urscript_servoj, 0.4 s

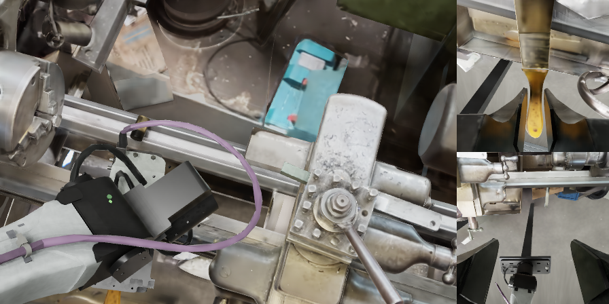R joints -12 86 110 -87 -5 -9, 276 -325 308, 45 0 -89, -3 -100 -1, 87. L joints -36 105 65 -50 -15 -46, 246 125 27, 16 21 -96, 19 -97 -17, 20. Camera 165 -38 785, 33 10 -94, 29 -96 1
servoj([-0.2060, 1.5045, 1.9183, -1.5250, -0.0957, -0.1524]) # right
rq_move(0) # right
servoj([-0.6280, 1.8239, 1.1295, -0.8692, -0.2657, -0.8082]) # left
rq_move(198) # left

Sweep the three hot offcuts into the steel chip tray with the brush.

servoj([-0.7342, 1.9490, 1.3186, -0.9529, -0.2465, -0.9322]) # left
rq_move(255) # left
